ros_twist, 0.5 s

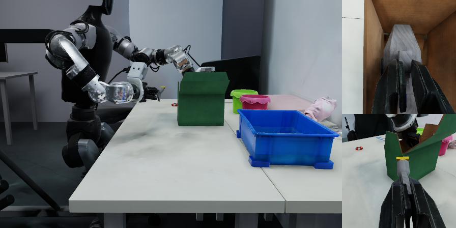R 231 -160 144, 55 83 -8, 84 -55 -1, 5. L 410 13 94, 55 3 -84, 7 -100 1, 12. Camera 307 -1138 272, -2 98 -20, 100 2 0

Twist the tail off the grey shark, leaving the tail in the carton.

right_twist: {linear: {x: 0.000, y: 0.000, z: 0.000}, angular: {x: 0.00, y: 0.00, z: 0.00}}
right_gripper: {position: 0.000}
left_twist: {linear: {x: 0.005, y: 0.004, z: 0.032}, angular: {x: -0.01, y: -0.02, z: 0.01}}
left_gripper: {position: 0.024}
